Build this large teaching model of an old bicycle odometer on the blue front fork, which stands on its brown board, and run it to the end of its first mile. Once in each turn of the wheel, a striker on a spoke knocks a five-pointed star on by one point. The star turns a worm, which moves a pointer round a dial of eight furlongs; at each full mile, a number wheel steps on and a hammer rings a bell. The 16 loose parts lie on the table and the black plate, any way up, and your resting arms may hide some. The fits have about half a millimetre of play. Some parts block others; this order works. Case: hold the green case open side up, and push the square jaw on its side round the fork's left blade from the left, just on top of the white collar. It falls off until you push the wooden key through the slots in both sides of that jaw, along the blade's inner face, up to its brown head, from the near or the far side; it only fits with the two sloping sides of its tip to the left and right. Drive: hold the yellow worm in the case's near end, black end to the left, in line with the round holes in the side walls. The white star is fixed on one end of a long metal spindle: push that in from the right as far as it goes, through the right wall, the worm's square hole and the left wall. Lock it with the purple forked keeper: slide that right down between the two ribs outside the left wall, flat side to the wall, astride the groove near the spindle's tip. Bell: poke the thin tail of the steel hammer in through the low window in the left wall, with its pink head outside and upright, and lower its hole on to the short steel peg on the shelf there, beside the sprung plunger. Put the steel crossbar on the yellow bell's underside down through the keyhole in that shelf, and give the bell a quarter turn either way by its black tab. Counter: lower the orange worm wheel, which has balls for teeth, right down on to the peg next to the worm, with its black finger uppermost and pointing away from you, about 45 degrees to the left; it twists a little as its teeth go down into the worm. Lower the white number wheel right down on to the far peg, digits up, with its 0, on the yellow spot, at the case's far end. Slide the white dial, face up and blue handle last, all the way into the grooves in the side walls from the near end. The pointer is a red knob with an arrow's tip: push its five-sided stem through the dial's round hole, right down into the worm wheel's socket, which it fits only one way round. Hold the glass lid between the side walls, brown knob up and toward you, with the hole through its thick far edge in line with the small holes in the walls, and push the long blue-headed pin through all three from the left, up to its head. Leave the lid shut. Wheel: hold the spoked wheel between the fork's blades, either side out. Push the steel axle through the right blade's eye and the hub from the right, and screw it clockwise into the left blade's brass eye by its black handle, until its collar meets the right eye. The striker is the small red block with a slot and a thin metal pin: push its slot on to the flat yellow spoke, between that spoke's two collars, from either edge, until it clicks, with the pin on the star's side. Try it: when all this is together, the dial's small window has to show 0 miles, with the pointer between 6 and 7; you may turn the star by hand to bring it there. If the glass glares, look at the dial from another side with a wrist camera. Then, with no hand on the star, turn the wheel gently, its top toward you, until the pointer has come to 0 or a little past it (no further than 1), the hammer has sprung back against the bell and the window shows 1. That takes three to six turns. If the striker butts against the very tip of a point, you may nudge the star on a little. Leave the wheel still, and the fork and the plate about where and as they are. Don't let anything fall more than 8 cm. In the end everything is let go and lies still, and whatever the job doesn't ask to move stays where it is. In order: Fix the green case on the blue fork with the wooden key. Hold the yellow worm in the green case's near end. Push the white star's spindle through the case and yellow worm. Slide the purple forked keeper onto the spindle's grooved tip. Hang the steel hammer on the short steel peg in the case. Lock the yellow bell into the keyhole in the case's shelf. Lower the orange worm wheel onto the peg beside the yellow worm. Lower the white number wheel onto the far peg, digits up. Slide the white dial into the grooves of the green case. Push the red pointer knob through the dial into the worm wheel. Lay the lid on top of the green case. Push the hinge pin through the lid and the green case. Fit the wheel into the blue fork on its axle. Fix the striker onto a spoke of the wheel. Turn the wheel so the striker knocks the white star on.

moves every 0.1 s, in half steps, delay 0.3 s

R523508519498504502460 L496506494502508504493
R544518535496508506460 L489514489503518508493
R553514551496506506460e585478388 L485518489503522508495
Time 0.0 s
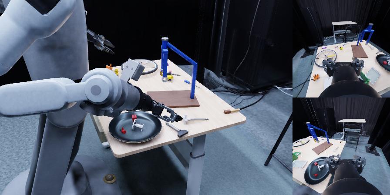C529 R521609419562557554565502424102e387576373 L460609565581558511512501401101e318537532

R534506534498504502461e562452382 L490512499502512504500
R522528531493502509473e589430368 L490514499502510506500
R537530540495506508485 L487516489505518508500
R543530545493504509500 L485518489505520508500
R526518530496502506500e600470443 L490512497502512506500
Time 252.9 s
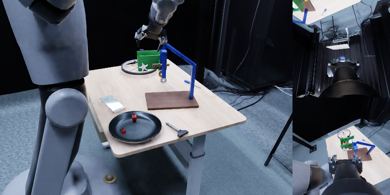C529 R501582496479578559597525501078e504475377 L521521609596529502498499600020e388452561

R514488499507504512500 L495510454488508503490
R508480497513502517500 L492514436484512505490
R516476497515504519500 L491516424482516505490
R514488497507504512500 L495510454488510503490
R512486497509504511500 L495510454488508505490
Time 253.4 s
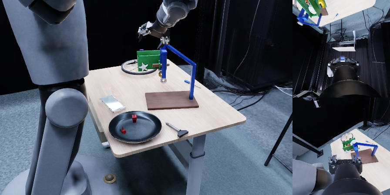C529 R502577495469567567592539503078e504479372 L519525595594533489508512599020e385453561

R508478497513502517500 L492514436484512505490
R516478495513504521500 L491516424482516505490
R514488497509504511500 L495510454488508503490
R514488497509504511500e501526484 L495510454488508505490
R508478497511504517500 L492518436484512507490
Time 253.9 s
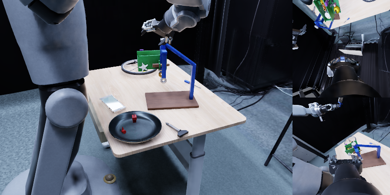C529 R504572494461555574585552507078e504484367 L517529581590535474517526595020e384454562

R514476497513504521500 L491520424482516505490
R510486497509502511500 L493514452488510503490
R514488497509504511500 L493512454488508505490
R510478497513504517500 L490516437482512507490
R514478495513504519500 L489520423480516507490
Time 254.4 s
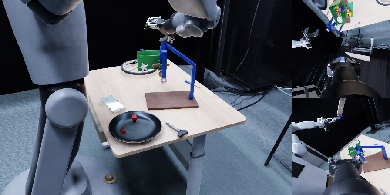C529 R506567494456541579577563510078e505490364 L515532567586534461525538589020e385455564

R510488497509502511500 L493512452488510505490
R512486497509502511500 L493510452488510503490
R512476497513504517500 L492516436484512505490
R516478495513504519500e503532490 L489522425480514507490
R510488495507502512500e503526492 L493510450488510505490
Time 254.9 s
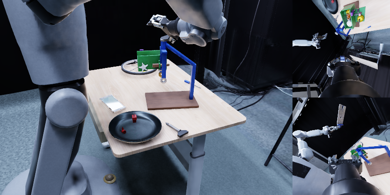C529 R507563493453528584568571515078e506494363 L513536554580533449531549581020e387457566

R510486497509504513500 L493512452488510505490
R510476497513504519500 L490514437484512505490
R514480495513504519500 L487520425480514507490
R510488497509502511500 L491510451488510505490
R510488497509502511500 L493510452488510505490
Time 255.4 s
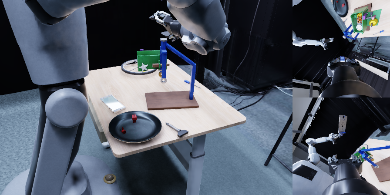C529 R509557492451512587557579521078e507499362 L511540540573529438536561571020e390460570

R512478497513502517500 L490514437484514505490
R512478495513504519500 L487520427480516507490
R508490497507502512500e499522492 L491510452488510505490
R504498498e497516492 L491508452488508503490
R504498500 L490512437484512505490
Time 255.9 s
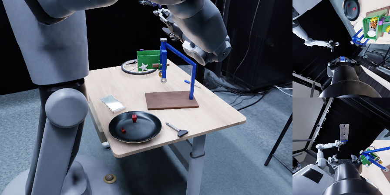C529 R511552492453495588545584529078e509503363 L509544525564523427540571558020e396464575

L487516431482514507490
L493508454488510503490
L494508462490508503490
L493508460490508503490
L494506464492508503490
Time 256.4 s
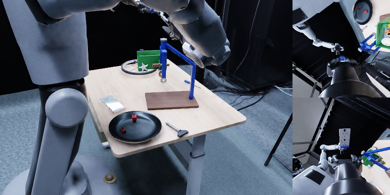C529 R511551492453492588543585531078e509506362 L507548512556516419542579544020e405469579

L494504468494506502490
L496502474494504502490
L495502478494504502490
Re495510492 L497502482496504500490
Re495512492 L497502484496504500490
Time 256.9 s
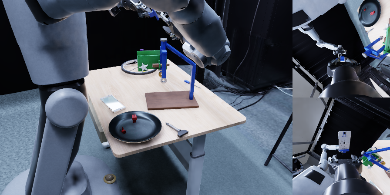C529 R511551491453492588543585531078e509506362 L506550504551512415542583536020e411472581

L497500486
L499500488498502502490
L499502486498504502490
L497502488
L500500494
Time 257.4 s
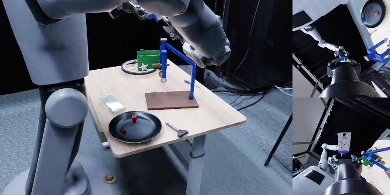C529 R511551491453492588543585531078e508507361 L505550501549509413542585532020e414474581

hold
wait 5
R493500516502502500500
R488500529504502502500
R480498531
R486498525
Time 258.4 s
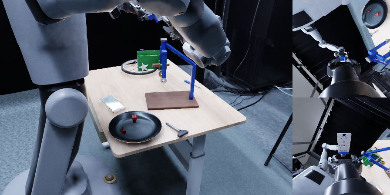C529 R512551492454492588543585531078e509507361 L505551499547509412542585531020e415474581

R491496515
R491498513e504510504
R491498515e504512504
R491496511
R491496511502500502500
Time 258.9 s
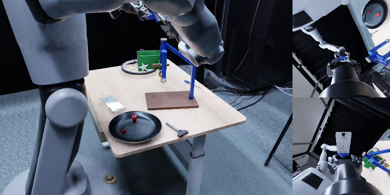C529 R509551498454490588543585531078e511508364 L505551499547509412542585531020e415474581

R491496511
R491498511
R493498511
R493498509
R494498504
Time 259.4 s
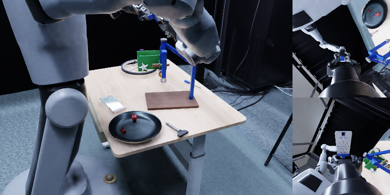C529 R508551500455489588542585532078e512509365 L505551499547509412542585531020e415474581

R496498502500498500476
R498498500500498500476
R500498500500500500483
R500500502500500500488
R500500502500500500488
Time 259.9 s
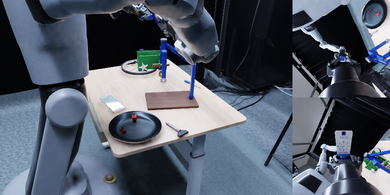C529 R507550501454489588542585532069e512509366 L505551499547509412542585531020e415474581

R500500502500500500488
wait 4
L498498500498500500514
L498498500498500500510
L500500500500500500507
L502504502
L502504502
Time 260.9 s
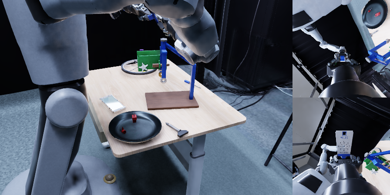C529 R507550501454489588542585533066e512509366 L505550499547508412542585531025e415474581

L502504502
L493504518
L486502531
L486500535
L495500522
L497502518
L495502520
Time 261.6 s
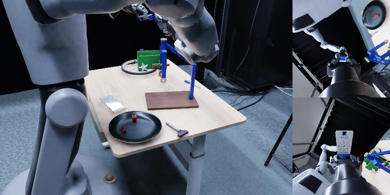C529 R507550502454489588542585532066e512509366 L502550502546508412542586530029e413474581

L495502522
L497502520
L497502518
L497504516
L497504516
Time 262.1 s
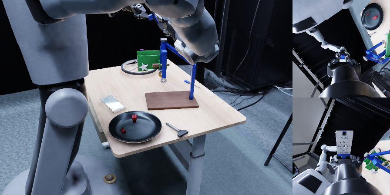C529 R507550502454489588542585532066e512509366 L500550505547508412542586530029e409474582

L499502514
L501502510
L503502508
L502504506
L502504506
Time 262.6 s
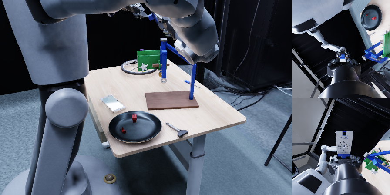C529 R507550502454489588542585532066e512509366 L499549508547508412542586530029e408474582

L502504506
L502504506
L502504506
L500504504
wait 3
R492492495500514502490
R481482491500530506490
R467476488503532510490
R461474489503530508490
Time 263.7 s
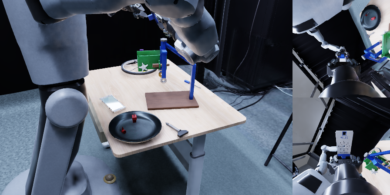C529 R507550502456489589543585531066e511509365 L499550509547508412542586531029e408474582

R463480488503530508490
R463482490503530510490
R463500490503530510490e451532457
R463514490503530510490e464532470
R465542490501528510490
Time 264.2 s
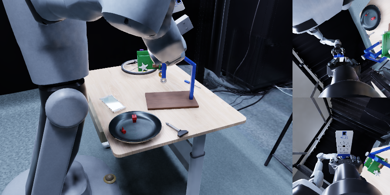C529 R503546499487486598546587518066e497513348 L499550509547509412542585531029e408474582

R465560490501526510490
R474554494499518508490
R474554496499516508490
R480556495500520506490
R474558496499516508490e524562526
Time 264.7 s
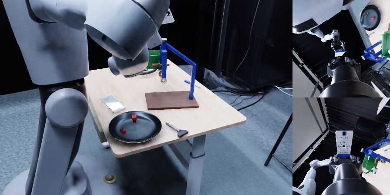C529 R497554496515484598544589508066e493520345 L499550509547509412542585531029e408474582

R482534499498508506490e496550502
R492526497500510506490
R492526497502512504490
R492532495500510506490
R498526494498508504490
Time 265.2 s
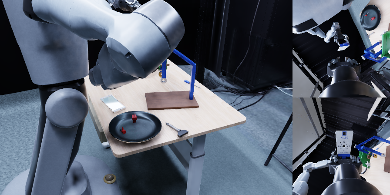C529 R493564495529485595542591502066e498531350 L499550509547509412542585531029e408474582

R498520496498508502490
R498516498500506502490e465538488
R498516498500504504490
R496516500500504502490
R496512500500504500490e474530494
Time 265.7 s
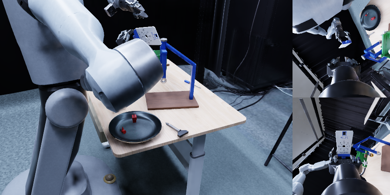C529 R492569494537485592540592499066e489544346 L499550509547509412542585531029e408474582

R496514498500506502490
R498510498
R498504500
hold
hold
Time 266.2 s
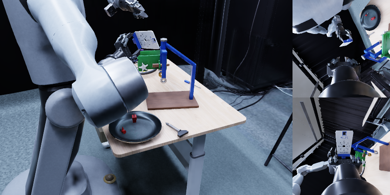C529 R491572493540485590539592498066e484550344 L499550509547509412542585531029e407474582

hold
L494508496507498486493
L488518495514498473493
L481520491516498471495
L481520491516498471500
L479518489516498473500
L481520489516498471500
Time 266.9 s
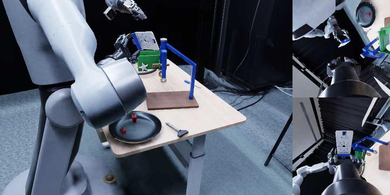C529 R491573493541485590539592497066e483551344 L498553508549509414552576538023e406476583

L481518489516500471500
L481522491516498473500
L481520491516498471500e465540520
L479522489514498471500e456552525
L485516491514498469500
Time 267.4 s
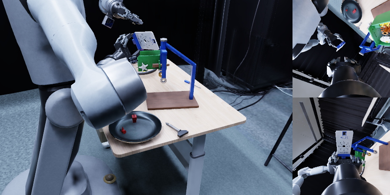C529 R491573493541485590539592497066e483551344 L493558507553509416570551550023e402480586

L483518489516498471500
L481520489516498471500e447558518
L479520489514498473500e419584521
L486516493514498471500
L486516493516498469500
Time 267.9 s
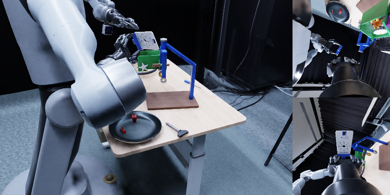C529 R491573493541485590539592497066e483551344 L489564505557507418580520557023e395489589

L492508495509498483500e440566500
L494504494505498486500e444562496
L492504495511500479500
L492510497509498483500
L496504496505498490500e457552489
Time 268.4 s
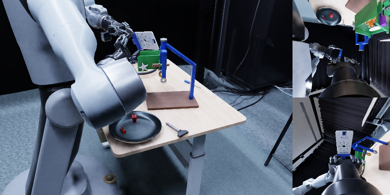C529 R491573493541485590539592497066e483551344 L485570503559504420580494559023e378508592

L496502496503500492500e463546490
L496502496505500488500
L494508496507500486500e498508500
L492512499509500485500e488518495
L498506502507498489500
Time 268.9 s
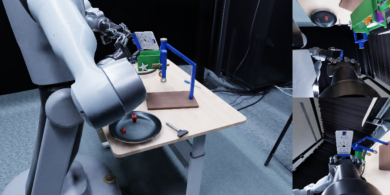C529 R491573493541485590539592497066e483551344 L483571502561502420578480559023e369518590

hold
hold
hold
hold
hold
